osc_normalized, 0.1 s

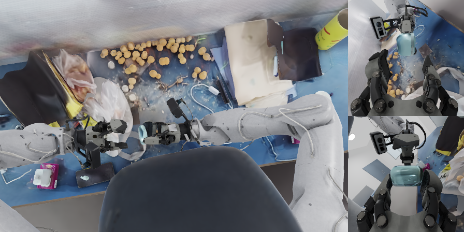R 284 80 211, 5 97 23, 68 13 -73, 61. L 288 139 225, -5 -97 -22, -73 19 -65, 64. Camera 184 -1 1009, 18 -3 -98, -16 -99 0

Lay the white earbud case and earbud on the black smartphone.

[0.000, 0.000, 0.000, -0.002, 0.003, 0.003, 0.07, 0.000, -0.053, -0.017, 0.000, 0.000, 0.000, -0.07]
